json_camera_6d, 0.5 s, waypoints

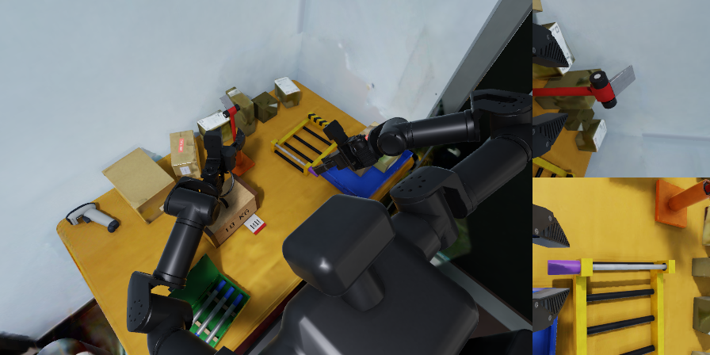R 205 -45 1118, -38 18 91, 69 -60 41, 50. L -124 -155 994, 5 -65 75, 100 7 -1, 56. Camera 1002, 0 -56 -83
{"right": {"position": [0.205, -0.045, 1.118], "rotation": [-0.615, -0.782, -0.105, 0.689, -0.597, 0.411], "gripper": 0.050}, "left": {"position": [-0.124, -0.155, 0.994], "rotation": [0.046, -0.753, -0.657, 0.997, 0.071, -0.011], "gripper": 0.056}}

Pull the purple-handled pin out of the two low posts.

{"right": {"position": [0.204, -0.046, 1.118], "rotation": [-0.614, -0.782, -0.107, 0.689, -0.597, 0.411], "gripper": 0.050}, "left": {"position": [-0.122, -0.165, 0.997], "rotation": [0.011, -0.770, -0.638, 1.000, 0.027, -0.015], "gripper": 0.055}}
